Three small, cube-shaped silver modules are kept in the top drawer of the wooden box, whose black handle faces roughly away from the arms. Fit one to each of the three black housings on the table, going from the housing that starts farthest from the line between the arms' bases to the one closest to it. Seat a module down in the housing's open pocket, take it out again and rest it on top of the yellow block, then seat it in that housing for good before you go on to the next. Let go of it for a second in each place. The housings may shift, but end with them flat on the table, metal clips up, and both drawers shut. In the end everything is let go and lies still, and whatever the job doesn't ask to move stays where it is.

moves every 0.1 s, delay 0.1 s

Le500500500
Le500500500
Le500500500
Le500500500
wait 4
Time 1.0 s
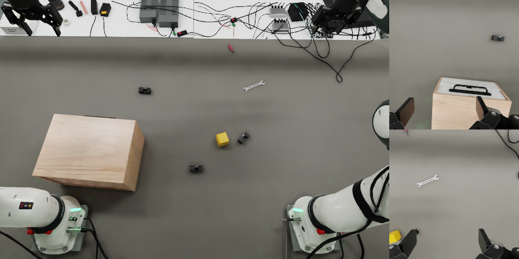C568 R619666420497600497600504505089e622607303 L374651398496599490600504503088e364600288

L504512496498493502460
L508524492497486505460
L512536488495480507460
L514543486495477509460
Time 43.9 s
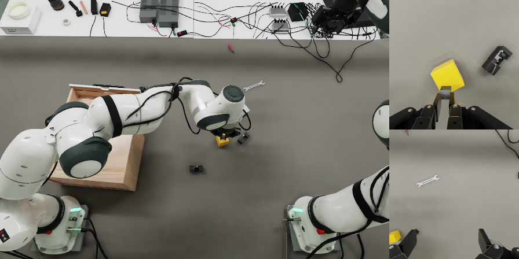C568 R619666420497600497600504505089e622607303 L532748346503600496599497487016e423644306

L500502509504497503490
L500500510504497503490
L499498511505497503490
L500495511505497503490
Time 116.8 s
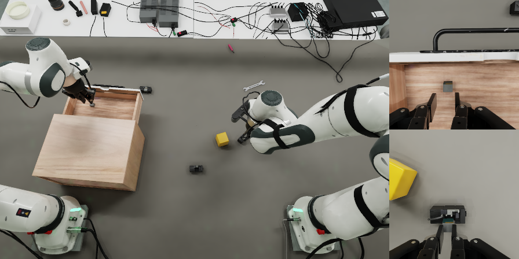C568 R563758352500600500569500572016e609604292 L380729380501600500600500493030e364598280

hold
hold
hold
hold
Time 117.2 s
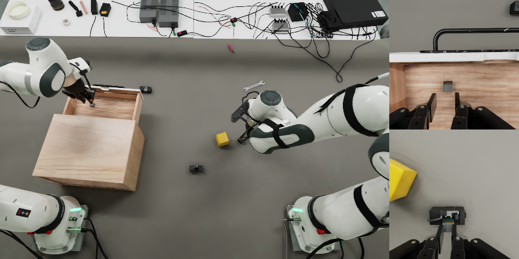C568 R562759353500600500569500573016e609604293 L380729380501600500600500493030e364598280

R500501500
R500502500
R500504500
R500505500
R499506500
R498506501
R498506501
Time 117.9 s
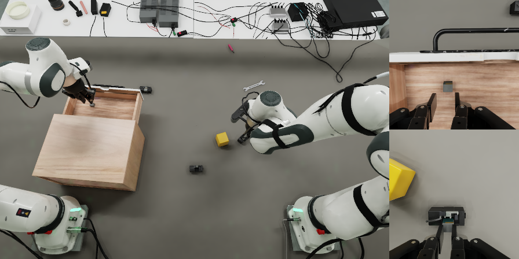C568 R563760353500600500569500573016e608605294 L380729380501600500600500493030e364598280

R497505502
R497506502
R497507502
R498506501
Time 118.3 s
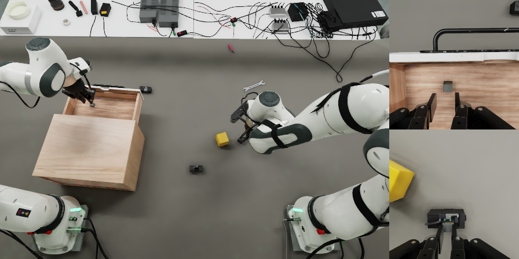C568 R562761353500600500569500573016e608606295 L380729380501600500600500493030e364598280

R498504500
R499502500
hold
hold
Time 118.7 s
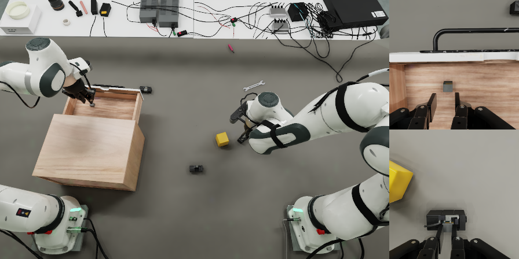C568 R562763353500600499569500573016e607606296 L380729380501600500600500493030e364598280

hold
R499500500501500500515
R499500500500500500515
R500500500500500500515
R500500500500500500508
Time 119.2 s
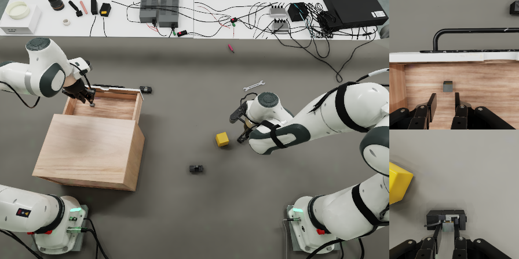C568 R562763353500600500569500572026e607606296 L380729380501600500600500493030e364598280

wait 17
R501500499
hold
hold
hold
R501502499
R501503499
R501503499
R501503499
R500502500
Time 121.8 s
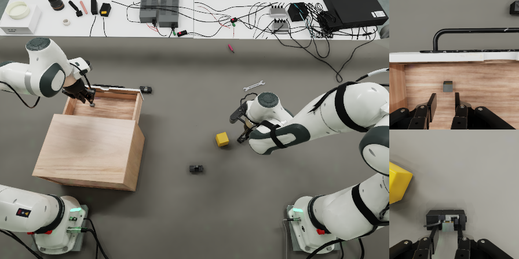C568 R562763353500600500569500572031e607606297 L380729380500600500600500493030e364598280

hold
hold
R500501500500500500469
R500501500500500500469
R500501500500500500470
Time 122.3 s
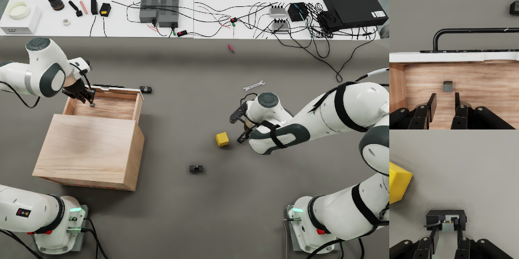C568 R561763353500600500569500573023e607606297 L380729380500600500600500493030e364598280

R503501500500501500484
R503501500500501500484
R503501500500500500484
R503501500
R502501500
R502501500
R502501499
R503496498
R505491497
R506485496
R506479495
R506473495
R504468494
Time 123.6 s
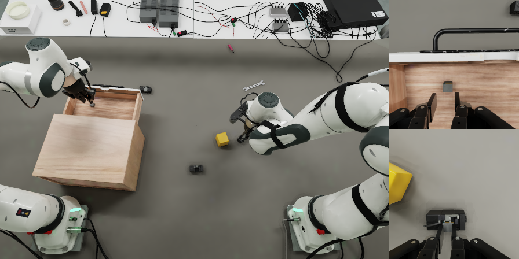C568 R562762354500600500570499572016e608606295 L380729380500600500600500493030e364598280

R502464493
R501463491
R495460490
R489457488
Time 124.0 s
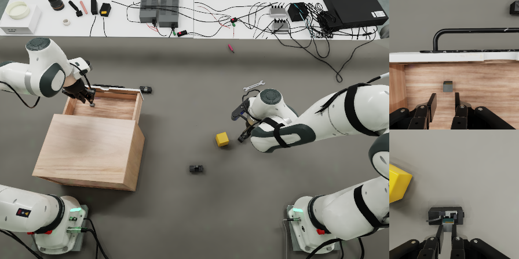C568 R563757355501600501570498571016e610604292 L380729380500600500600500493030e364598280

R475460486
R462464485
R462471486
R455478486
